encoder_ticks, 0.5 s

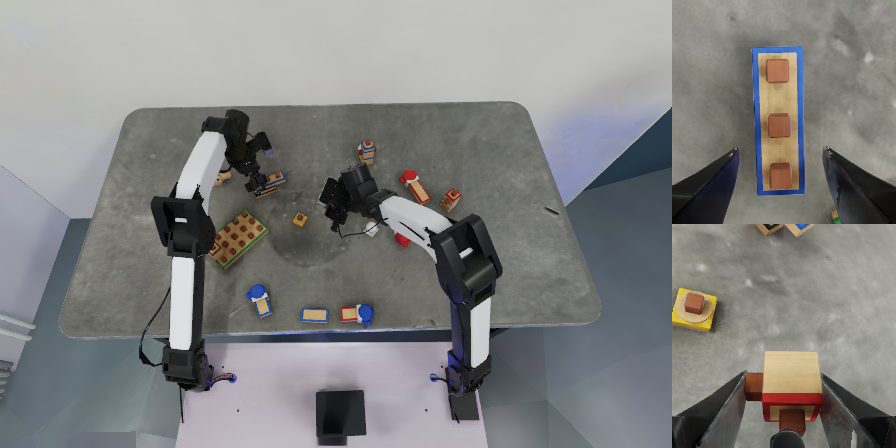R joints 32 116 80 -10 -9 -39, 443 3 71, 47 49 -73, 88 -36 32, 42. L joints -7 144 138 -75 11 57, 515 206 57, 10 -23 -97, -91 -42 1, 54. Camera -90 -9 918, 48 0 -88, 0 -100 0
2415,3368,2956,1931,1943,1599,42,1966,3682,3620,1198,2172,2698,54

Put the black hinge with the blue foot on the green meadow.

2439,3298,2927,1758,2009,1362,0,1962,3694,3594,1237,2172,2688,43
